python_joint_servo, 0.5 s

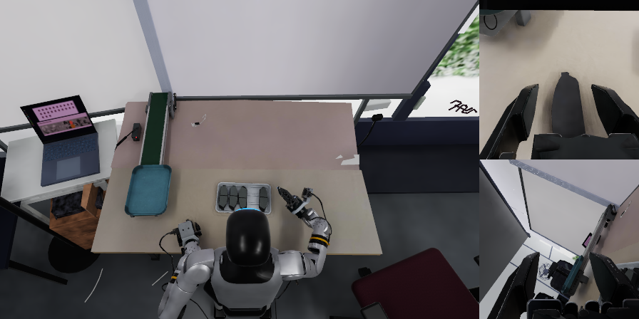R joints -13 -34 -20 15 90 56 45, 309 -136 164, 62 69 37, 50 2 -86, 55. L joints 32 32 -7 -46 -43 21 40, 194 230 45, 81 29 -51, 34 -94 0, 59. Camera -193 7 1189, 53 1 -85, 2 -100 -1
right.servo_j([-0.226, -0.598, -0.346, 0.260, 1.568, 0.970, 0.777])
right.gripper.move(0.055)
left.servo_j([0.566, 0.564, -0.115, -0.807, -0.744, 0.358, 0.698])
left.gripper.move(0.059)

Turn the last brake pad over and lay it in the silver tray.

right.gripper.move(0.056)
left.servo_j([0.586, 0.571, -0.110, -0.804, -0.747, 0.355, 0.694])
left.gripper.move(0.060)
